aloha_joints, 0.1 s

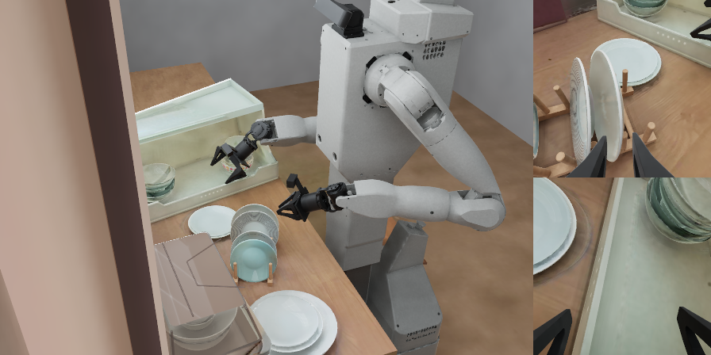R joints 26 -9 0 128 31 -48 26, 437 -238 99, 76 1 -65, 32 -88 36, 89. L joints -38 24 -9 -137 4 33 19, 332 96 143, 67 -56 -48, -63 -77 1, 21. Camera 887 1500 1299, -28 -78 -56, -94 34 0
[-0.661, 0.416, -0.155, -2.396, 0.067, 0.569, 0.340, 0.23, 0.452, -0.153, 0.002, 2.238, 0.546, -0.831, 0.459, 0.99]

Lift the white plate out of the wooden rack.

[-0.642, 0.407, -0.156, -2.389, 0.078, 0.584, 0.346, 0.23, 0.456, -0.151, 0.004, 2.241, 0.547, -0.830, 0.457, 0.99]
